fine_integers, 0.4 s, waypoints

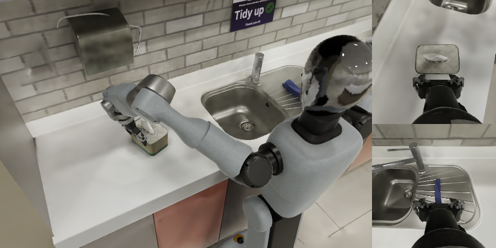R 453 -561 104, 48 0 -88, 1 -100 0, 101. L 511 408 66, 9 -22 -97, -94 -33 -1, 99. Camera -363 627 1056, 62 -33 -71, -46 -89 1
45322,-56070,10397,-30443,-124,-7700,10087,51123,40774,6574,24410,-17393,3043,9872

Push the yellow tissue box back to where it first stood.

45383,-56013,10410,-30443,-279,-7556,10144,50718,36273,6446,26567,-13372,4170,9910
